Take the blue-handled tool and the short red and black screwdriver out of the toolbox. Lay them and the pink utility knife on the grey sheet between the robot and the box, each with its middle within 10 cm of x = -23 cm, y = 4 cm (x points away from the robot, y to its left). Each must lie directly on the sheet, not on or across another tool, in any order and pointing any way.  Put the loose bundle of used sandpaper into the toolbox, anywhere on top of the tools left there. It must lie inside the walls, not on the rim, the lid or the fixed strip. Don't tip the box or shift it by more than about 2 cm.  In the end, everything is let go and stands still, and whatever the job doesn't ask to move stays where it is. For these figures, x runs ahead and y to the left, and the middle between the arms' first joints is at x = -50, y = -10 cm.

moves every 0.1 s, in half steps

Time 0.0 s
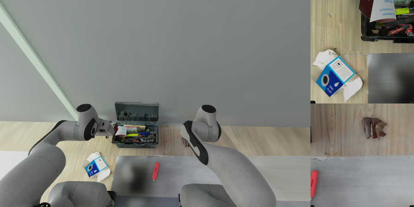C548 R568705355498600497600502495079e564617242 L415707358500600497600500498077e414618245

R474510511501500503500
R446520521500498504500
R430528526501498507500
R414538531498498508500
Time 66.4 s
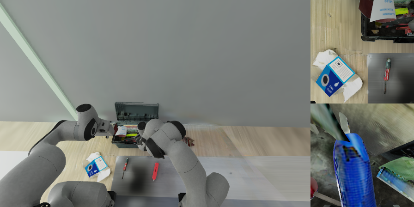C548 R483794407505597524582482554030e517660331 L415707358500600497600500498077e414618245

R499442488490500502500
R499434479481500501505
R502432470476498503500
R504434457470496505500
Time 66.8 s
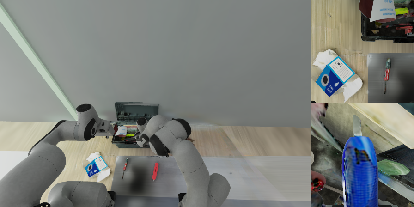C548 R484783407506598517583486554028e523652331 L415707358500600497600500498077e414618245

R503458456475496505505
R497482458482496504500
R492502464489496503500
R488514467490496502500
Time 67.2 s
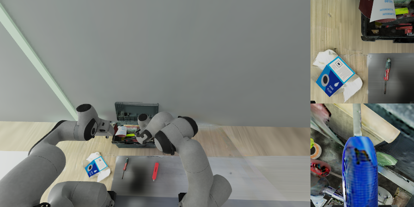C548 R485777405505599512583490555027e529647330 L415707358500600497600500498077e414618245

R486516470492498503500
R486514475492498503500
R489512483495498502500
R492508489
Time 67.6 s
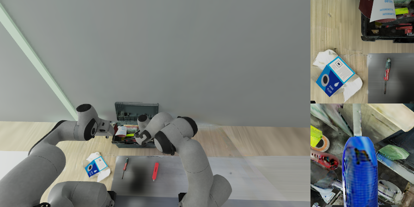C548 R484779401503600509583492556027e528646330 L415707358500600497600500498077e414618245

R495506497
R497504501
R499504502
R500504504
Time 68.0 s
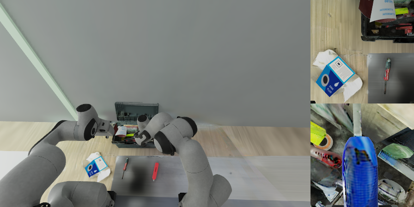C548 R484779401503600508582493556027e528646330 L415707358500600497600500498077e414618245

R502504505
R500504504
R500504504
R500504504
R500504504
R498502504
R498502504
R497500505
R497500505
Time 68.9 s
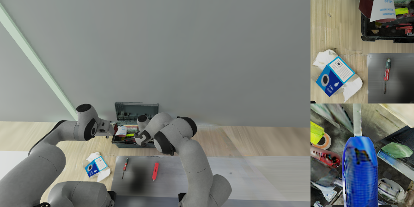C548 R484779401504600508582492556027e528647330 L415707358500600497600500498077e414618245

R496472503
R496444500499500502500
R493404492498500504500
R493366483495502504500
